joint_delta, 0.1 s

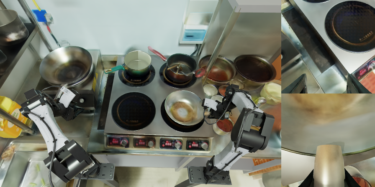R joints -18 102 71 -60 -17 -87, 316 -348 229, 8 28 -96, 94 -35 -2, 27. L joints 43 75 76 -81 44 74, 247 370 407, 57 -42 -71, -58 -81 1, 48. Camera -131 45 1083, 57 3 -82, 4 -100 -1

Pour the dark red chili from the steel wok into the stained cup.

R499499504503495503473 L500500500500500500499
